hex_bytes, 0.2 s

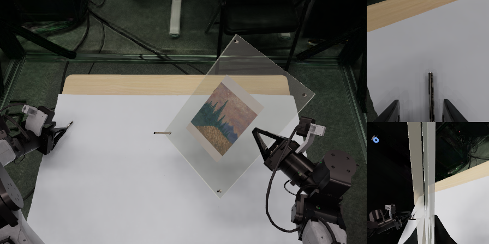R 171 623 332, -62 8 78, 56 75 36, 5. L -393 820 458, 41 56 72, 86 2 -50, 39. Camera 849, 0 86 50, 100 1 0

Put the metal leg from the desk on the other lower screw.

800800800800800800FFF7F38008078038038029A8
